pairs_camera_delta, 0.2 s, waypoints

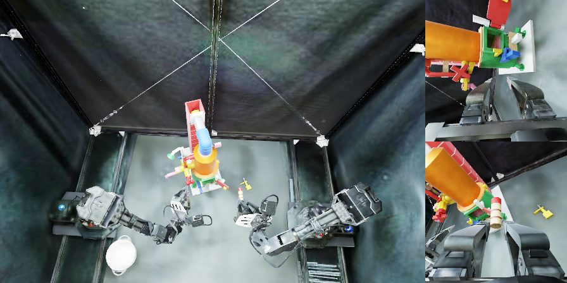R 115 234 1026, -33 -56 76, 84 20 51, 15. L -110 212 1133, 32 -68 66, 11 71 69, 32. Camera 1226, 4 -44 -90

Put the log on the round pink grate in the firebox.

R: position x=-33 y=+13 z=+20 rotation rx=-0.1 ry=-0.2 rz=+0.1 grip=-6 | L: position x=-9 y=-8 z=-1 rotation rx=+1.7 ry=+4.1 rz=+6.0 grip=+1
